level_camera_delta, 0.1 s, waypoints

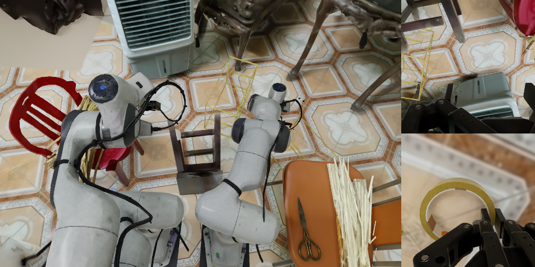R 442 1287 822, 11 99 2, -51 4 86, 12. L -203 727 520, 4 88 47, -100 1 6, 88. Camera 1311, 1 87 50, 100 -1 0

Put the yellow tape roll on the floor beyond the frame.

R487503511502500505488
